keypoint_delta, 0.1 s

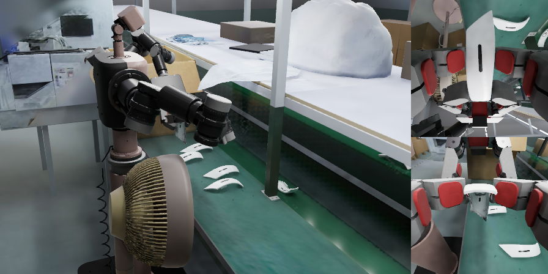R -105 558 1777, -34 33 88, 93 -2 36, 9. L -107 608 1788, 31 68 -66, 93 -8 35, 23. Camera 867, 0 34 94, 100 0 0

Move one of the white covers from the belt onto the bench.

R500502499509501503492501496 L501503497485502495516499506
